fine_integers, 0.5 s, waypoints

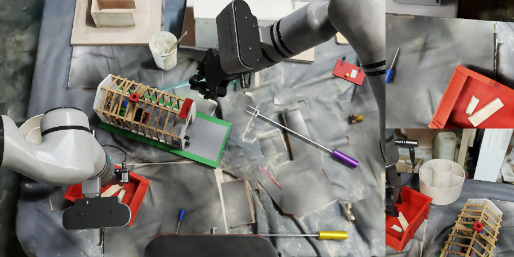R 409 -2 244, 4 63 -78, 99 9 12, 11. L 241 177 122, 2 5 -100, -7 100 5, 32. Camera 108 2 853, 32 1 -95, 0 -100 -1
40897,-182,24450,-17334,-19767,-7398,1149,24058,17660,12208,-1061,31126,832,3181

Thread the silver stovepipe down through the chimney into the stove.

41587,5678,25673,-17322,-18007,-8154,0,24073,17637,12213,-1051,31126,830,3235
